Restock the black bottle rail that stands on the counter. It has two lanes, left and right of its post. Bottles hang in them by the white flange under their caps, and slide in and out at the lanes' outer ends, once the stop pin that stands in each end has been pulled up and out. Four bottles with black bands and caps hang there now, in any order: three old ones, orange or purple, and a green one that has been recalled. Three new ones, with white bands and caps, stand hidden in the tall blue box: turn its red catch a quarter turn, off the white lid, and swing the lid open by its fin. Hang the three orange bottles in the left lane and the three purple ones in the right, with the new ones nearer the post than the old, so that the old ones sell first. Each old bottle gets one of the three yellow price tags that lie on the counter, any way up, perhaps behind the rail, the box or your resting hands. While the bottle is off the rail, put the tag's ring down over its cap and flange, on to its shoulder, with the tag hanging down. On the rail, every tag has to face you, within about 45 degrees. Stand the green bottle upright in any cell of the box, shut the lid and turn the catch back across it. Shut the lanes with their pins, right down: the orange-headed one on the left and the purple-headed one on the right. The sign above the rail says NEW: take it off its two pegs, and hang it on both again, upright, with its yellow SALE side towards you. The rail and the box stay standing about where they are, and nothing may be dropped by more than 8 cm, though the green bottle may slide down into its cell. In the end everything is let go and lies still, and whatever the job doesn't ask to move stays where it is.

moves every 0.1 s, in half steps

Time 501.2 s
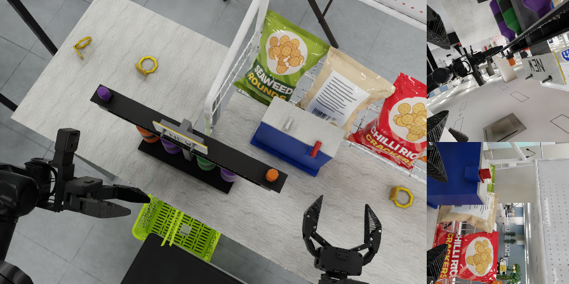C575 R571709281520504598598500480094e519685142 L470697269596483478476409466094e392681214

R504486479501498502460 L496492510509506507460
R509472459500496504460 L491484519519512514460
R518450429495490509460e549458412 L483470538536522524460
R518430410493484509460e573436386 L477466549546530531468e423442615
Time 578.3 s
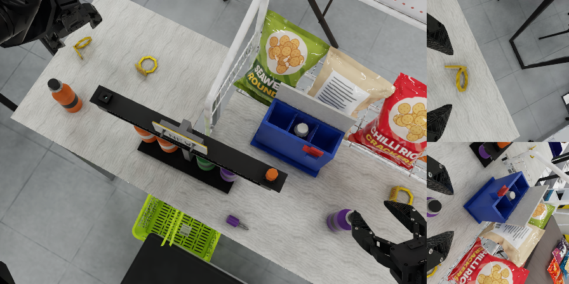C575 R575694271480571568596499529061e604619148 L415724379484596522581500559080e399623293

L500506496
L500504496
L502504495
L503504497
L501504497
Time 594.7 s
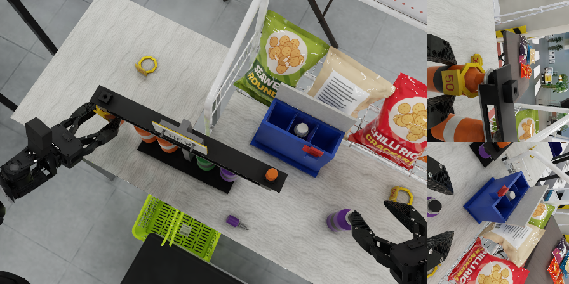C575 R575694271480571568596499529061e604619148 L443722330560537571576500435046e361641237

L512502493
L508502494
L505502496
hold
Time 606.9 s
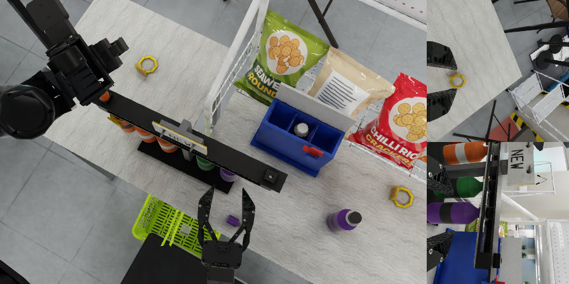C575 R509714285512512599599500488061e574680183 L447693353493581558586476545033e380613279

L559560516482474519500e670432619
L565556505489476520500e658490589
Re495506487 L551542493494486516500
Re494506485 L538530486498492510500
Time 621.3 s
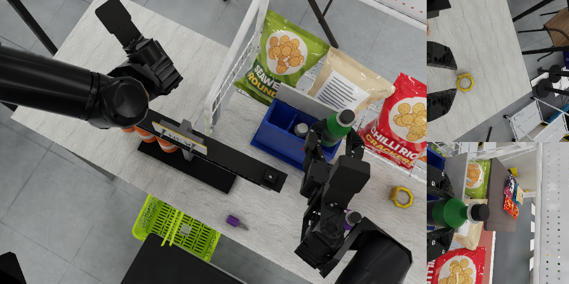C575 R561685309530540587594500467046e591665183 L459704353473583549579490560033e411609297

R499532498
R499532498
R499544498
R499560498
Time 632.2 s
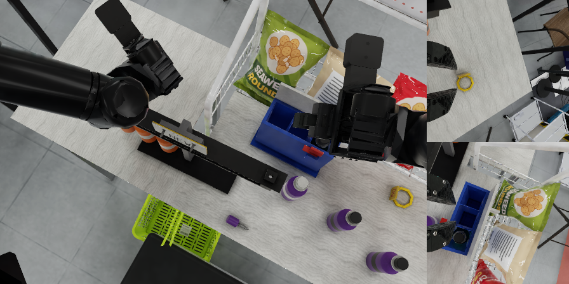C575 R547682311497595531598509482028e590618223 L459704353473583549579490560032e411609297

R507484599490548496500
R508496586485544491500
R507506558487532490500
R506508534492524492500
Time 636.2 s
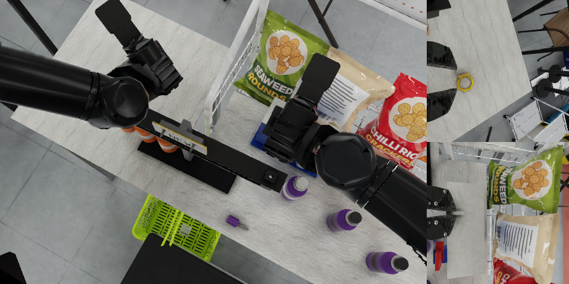C575 R540700312516594531588500452006e585621228 L459704353473583549579490560032e411609297

R498510494
R498510494
R498510494
R498510494
R498510494
R498510494
R498510494497500499516
R498510494497500499516
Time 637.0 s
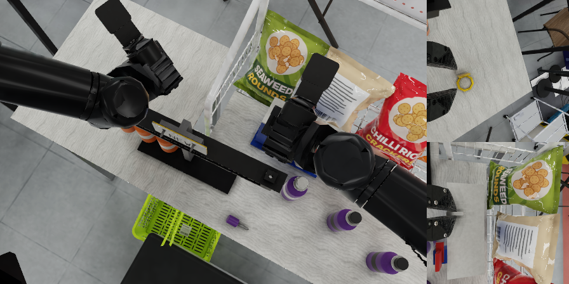C575 R539700312516594531588500453012e585620228 L459704353473583549579490560032e411609297

R498484490498500501513
R499460487498500501506
R498440494498484501510e508450492
R496434500496470502509e506442493
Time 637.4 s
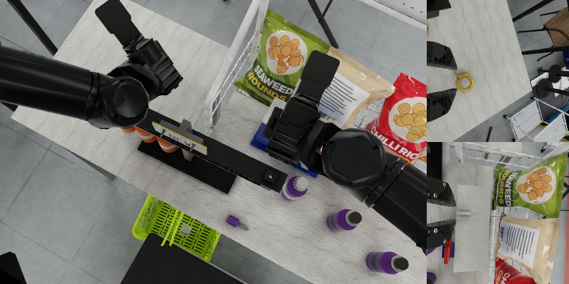C575 R539694308514595529592499460025e586616227 L459704353473583549579490560032e411609297

R519436490499452503507
R531440480502436506500
R552456474509432507500
R555472470515430509500
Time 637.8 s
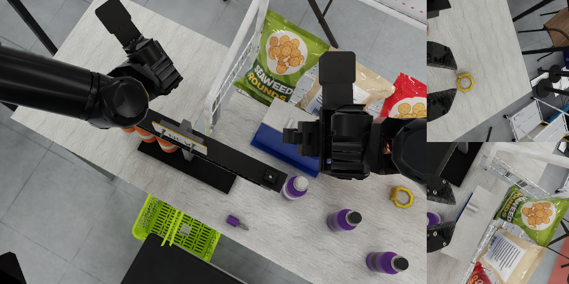C575 R545686303494594533600504507029e593609219 L459704353473583549579490560032e411609297

R551496472513438505500
R537506480512446502500
R517514484508450499500
R511516491507454497500e514530481
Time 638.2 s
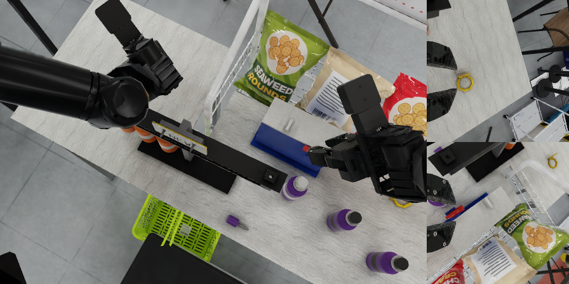C575 R553689298480592534589502546029e599613211 L459704353473583549579490560032e411609297

R503514497506462498500e508518488
R499510498504474498500
R496502502504486498500
R497496503
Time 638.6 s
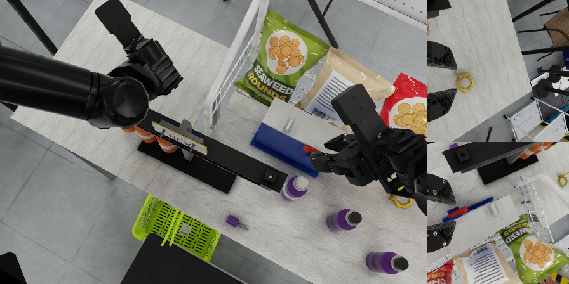C575 R553692297476592532580500560029e600615209 L459704353473583549579490560032e411609297

R497492503
R498492505
R498492505
R498492505
R497494503
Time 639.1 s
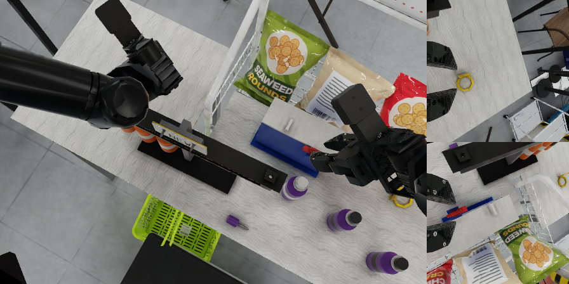C575 R553692298476592532580500560029e600615209 L459704353473583549579490560032e411609297

R499494503
R499496503
hold
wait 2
R500520500
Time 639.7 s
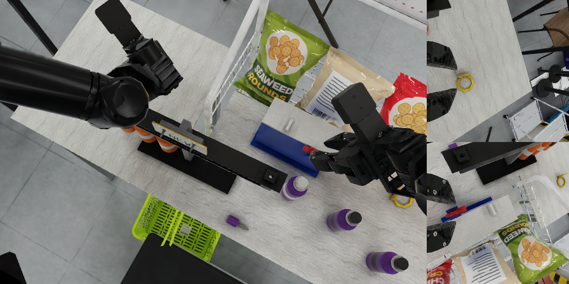C575 R553691298476591533580499560029e600615209 L459704353473583549579490560032e411609297

R501542502
R500546496498506501500
R499534494496514502500
R498516496498528501485
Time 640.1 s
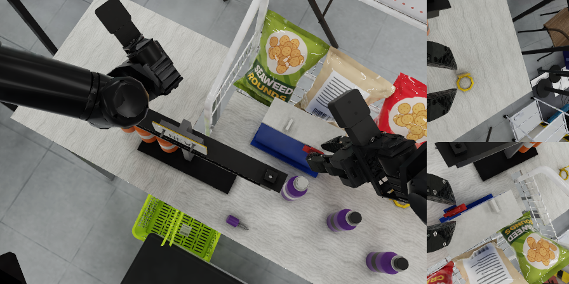C575 R554698299479591535585499553028e600619209 L459704353473583549579490560032e411609297

R499506498498540501485
R497504497499544503488
R499504498498548501495
R501504497498554501500
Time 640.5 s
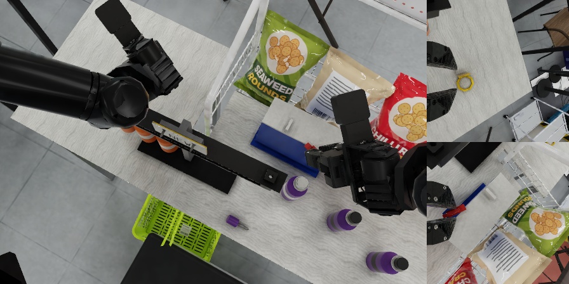C575 R553697299492591540598499521015e599624209 L459704353473583549579490560032e411609297

R501506497498558501500
R501510493498560501500
R499510492498560501500e497540497
R496510491498556501500e493538503
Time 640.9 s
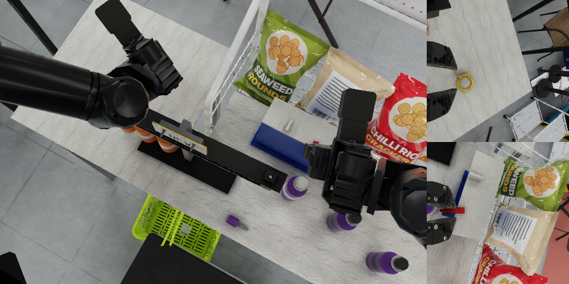C575 R555697299511591540597499476015e599629208 L459704353473583549579490560032e411609297

R492508492499554503500
R492506492499540503493
R492506492498526501493
R494504496498512501495e498490510
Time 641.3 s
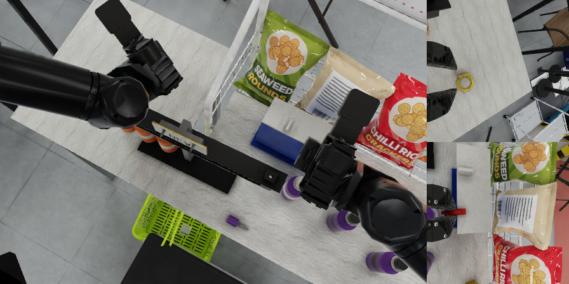C575 R554698299520591536587500451009e597633210 L459704353473583549579490560032e411609297

R497504497e502484504
hold
R501502497
R500504496
R500504496
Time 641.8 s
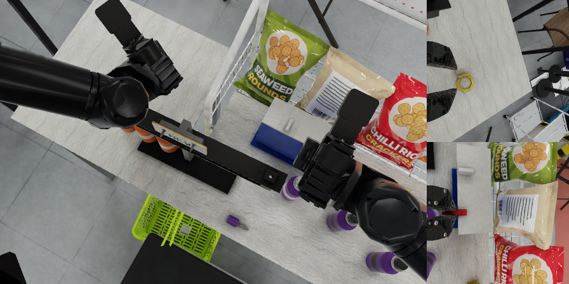C575 R554698298520591536587500451007e597631211 L459704353473583549579490560032e411609297

hold
hold
hold
R500500500500500500513
R500500500500500500513
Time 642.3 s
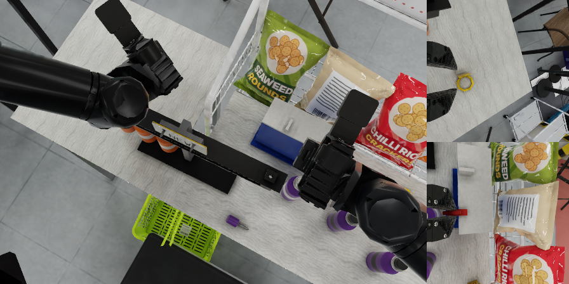C575 R554698298520591536587500451013e597631211 L459704353473583549579490560032e411609297

R500480500500500500510
R500460500e506454504
R506452498513494501540e523452473
R515460489526490500540
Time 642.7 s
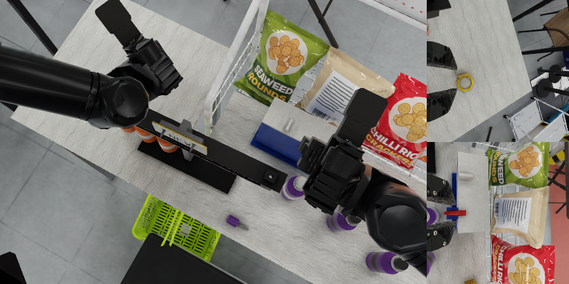C575 R555691298518589542588504453037e600626206 L459704353473583549579490560032e411609297

R514482457537484500540
R506494437546476500528
R490526411535476496517
R478546398526478489508
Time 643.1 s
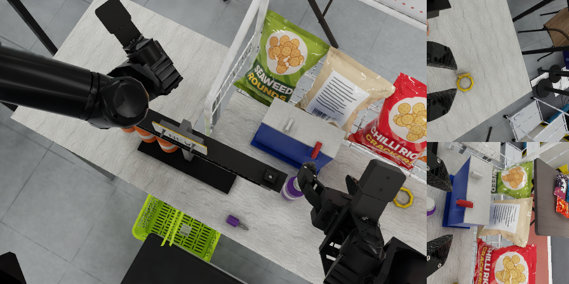C575 R556691286513572568595512470072e607629182 L459704353473583549579490560032e411609297

R464564405521482487500
R461576414515488485500
R457584436517490484500
R463586453520490485500
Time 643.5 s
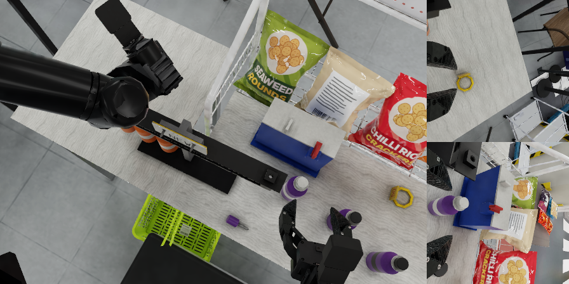C575 R550703273515557581598504480073e605639170 L459704353473583549579490560032e411609297

R469586474523492488500
R478578494528492490500
R486560502523494492500e473560498
R494542502515496494500e480544498
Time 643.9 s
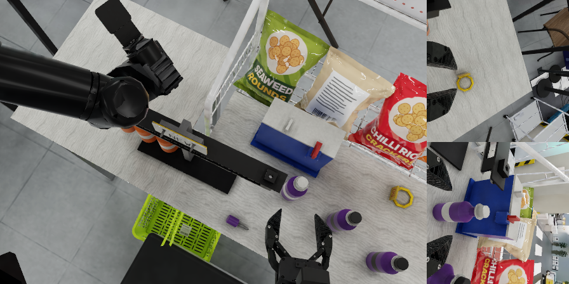C575 R546715272514540591599500485073e601651170 L459704353473583549579490560032e411609297

R499514507508498499500
R499504503
hold
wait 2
R500510522
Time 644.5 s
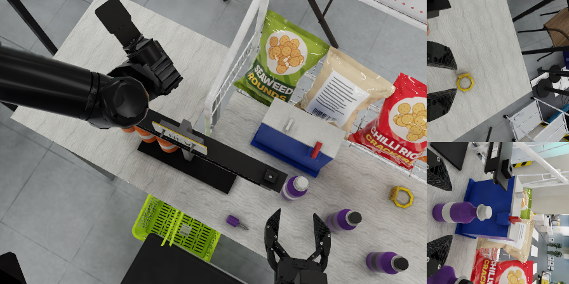C575 R546717273513538592599500486073e599653171 L459704353473583549579490560032e411609297

R502522540
R506526556
R511526561
R509516553
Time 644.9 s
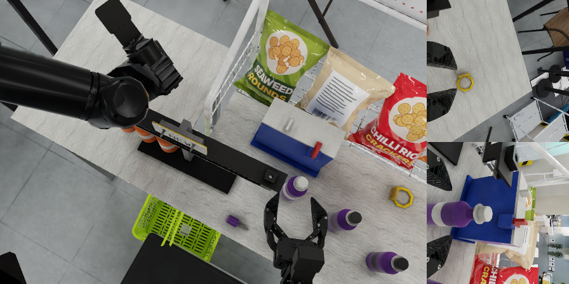C575 R547723283513538592599500486073e597657177 L459704353473583549579490560032e411609297

R508512540
R505504522502500499463
R504500509502502499463
R500498504502500499469
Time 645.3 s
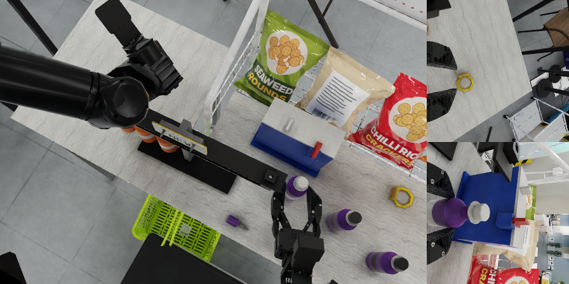C575 R548724286513538592599500486047e596658179 L459704353473583549579490560032e411609297

R499498503500500500486
R498498501500500500491
R498498501500500500491
R500498500500500500491
hold
R497476499
R496454495500498500490
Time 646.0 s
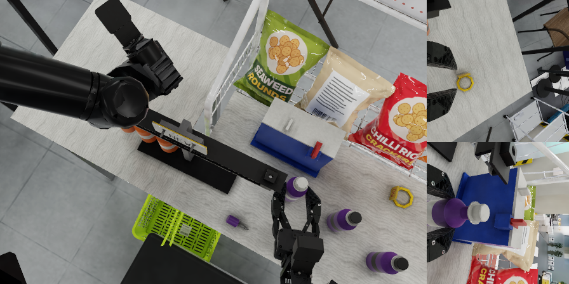C575 R547721286513538592599500486046e597657179 L459704353473583549579490560032e411609297

R480458484502492499490
R470474469502486499490
R463494479498490501490
R466498501
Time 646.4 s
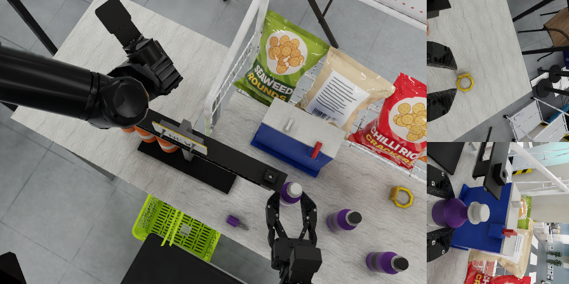C575 R542717282508538592600499492046e599654177 L459704353473583549579490560032e411609297

R475496508
R492496506
hold
hold
R495498504
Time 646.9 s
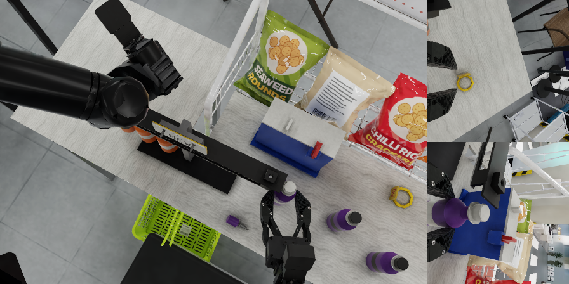C575 R539717283507538592600500492046e598655179 L459704353473583549579490560032e411609297

R490498507
R485500506
R489500505
R491502504
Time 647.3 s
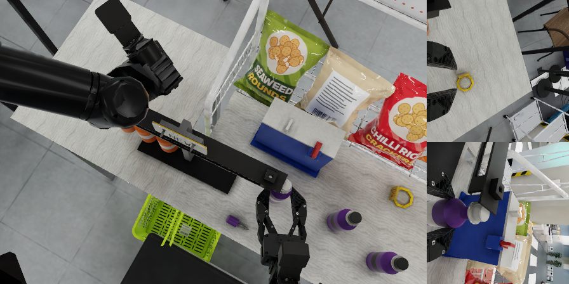C575 R537717284507538592600500492046e597657181 L459704353473583549579490560032e411609297

R489502505
R485502506
R486500508
R488500507
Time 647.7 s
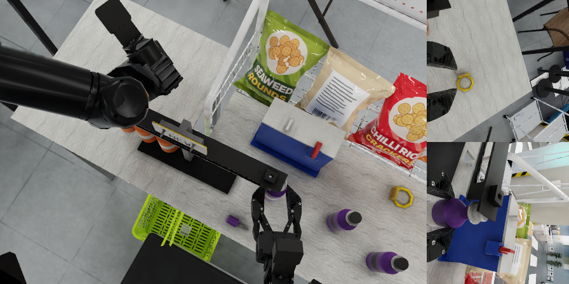C575 R535717285507538592600500492046e596658183 L459704353473583549579490560032e411609297

R493500503
R491500504
R489502505
R485500506
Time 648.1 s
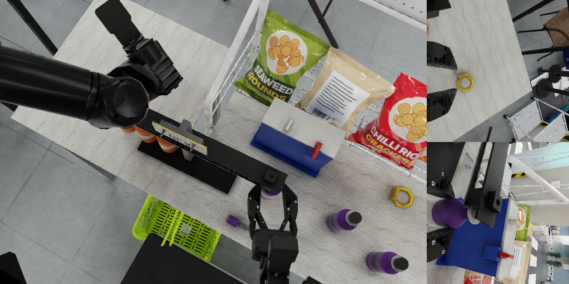C575 R533717286507538592600500492046e595659184 L459704353473583549579490560032e411609297

R487502505
R486500508
R491502504
R496500502
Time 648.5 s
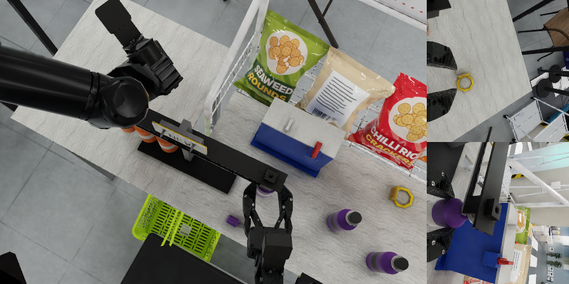C575 R530717287507538592600500492046e593661186 L459704353473583549579490560032e411609297

hold
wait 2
R479500511
R457500522
R435500532
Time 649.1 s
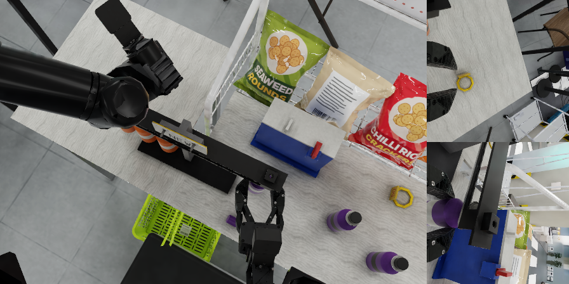C575 R525717290508538592600500492046e590663191 L459704353473583549579490560032e411609297

R430500534
R424500537
R426500536
R428500535e439538530
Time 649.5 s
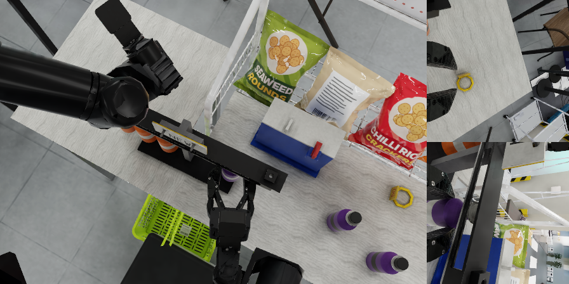C575 R510717298507538592600500492046e580670201 L459704353473583549579490560032e411609297

R429502537e437538525
R445502528
R458502520
R482504510
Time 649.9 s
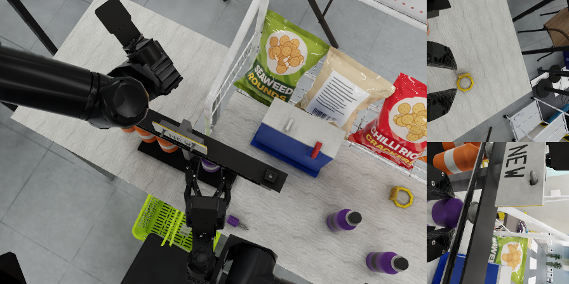C575 R499717303507538592600500492046e571674205 L459704353473583549579490560032e411609297

R494502502
hold
hold
hold
R500502500500500500514
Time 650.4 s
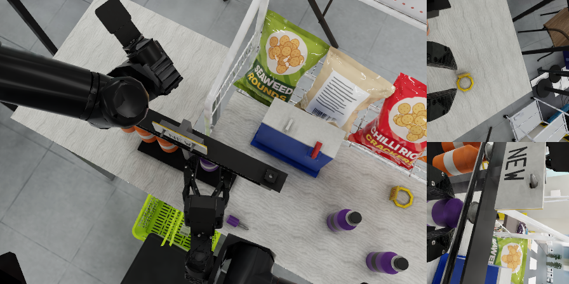C575 R499717303507538592600500492046e570675205 L459704353473583549579490560032e411609297

R500502500500500500514
R498496481513500499511
R497492462525500498505
R495508443523498497500
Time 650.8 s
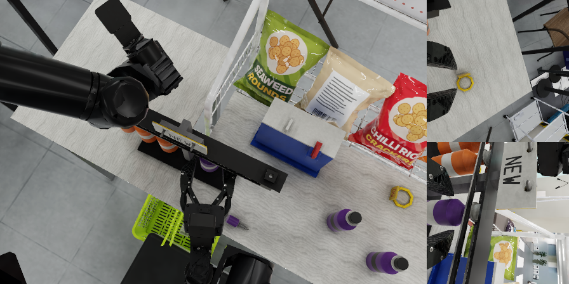C575 R499714299508526596600500492058e570677201 L459704353473583549579490560032e411609297

R498512444519498498500e497526442
R517532443501492502474e525508437
R532554438480486504474
R560546431466484508480
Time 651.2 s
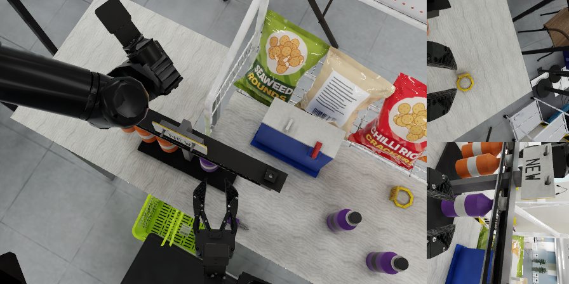C575 R504722287500530595600502499037e577675190 L459704353473583549579490560032e411609297

R571536422458482509492
R589498434456492508500
R597466446456500508500e588400441
R596430470462506508500e573400452
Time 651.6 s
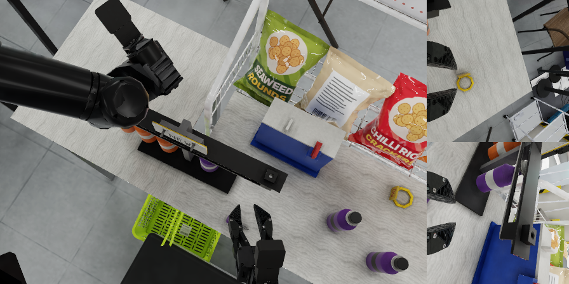C575 R522723273494561579600509501033e596657179 L459704353473583549579490560032e411609297

R602416485465512504500
R603408502470514502500
R609408510473518498500
R616416518476520495500
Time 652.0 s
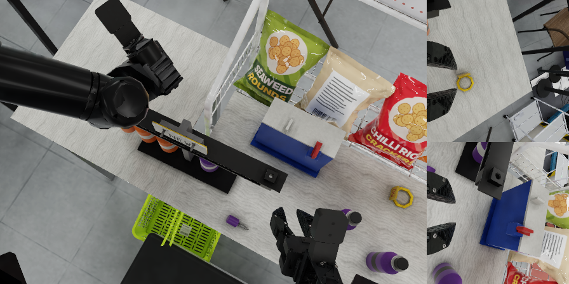C575 R543708270500579561599510487033e605639175 L459704353473583549579490560032e411609297

R623424524480518493500
R637448526482518494500
R645466530486518493500
R647502524489516494500e502488488
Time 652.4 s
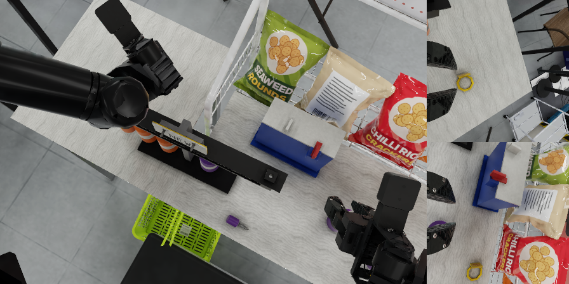C575 R570700274510587549597504475033e608628173 L459704353473583549579490560032e411609297

R642528522493512494500e500502489
R635562510496508495500
R626580505
R607590496498500496500
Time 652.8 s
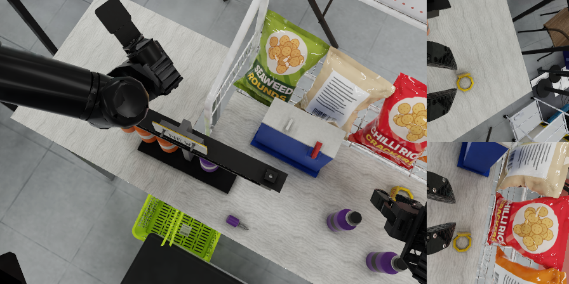C575 R596711278514587548596501472033e608629171 L459704353473583549579490560032e411609297

R591590494
R558570493500500500500
R536548493
R516524496
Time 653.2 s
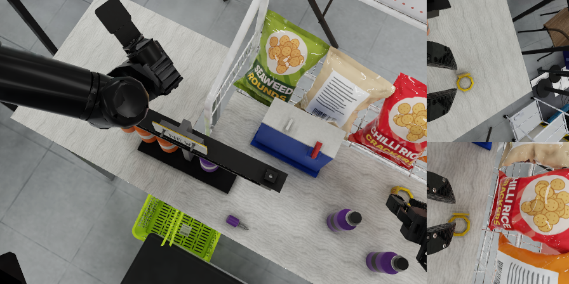C575 R607723277514586549596500472033e607632171 L459704353473583549579490560032e411609297

R506510498
R496502502
R497502499
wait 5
R501520506500502500500
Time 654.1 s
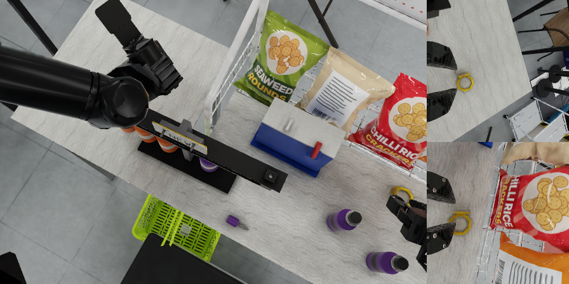C575 R607724278514586549596500472033e607633171 L459704353473583549579490560032e411609297

R502540514500506500500
R502550514498506501500
R506546515
R509538516
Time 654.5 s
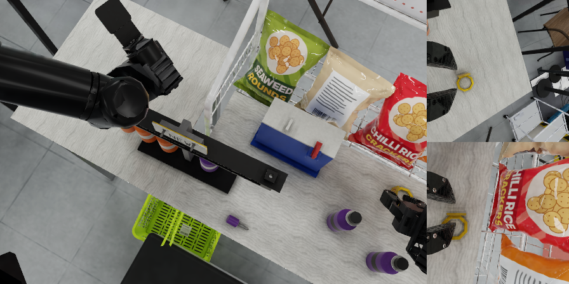C575 R608733281515586548595500469033e606637176 L459704353473583549579490560032e411609297

R507532512
R505518507499502498467
R503508501499502498467
R502502499500502500476
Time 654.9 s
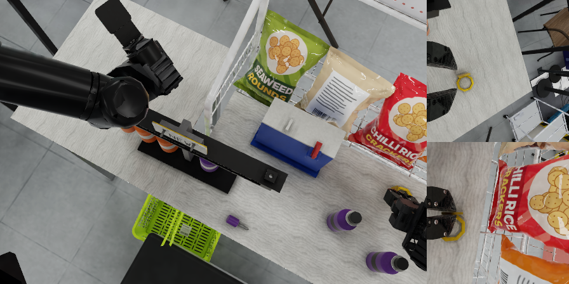C575 R608736283516586548595500469004e605638178 L459704353473583549579490560032e411609297

R504502498500502500495
R503502497
R503502497
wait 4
R499476494
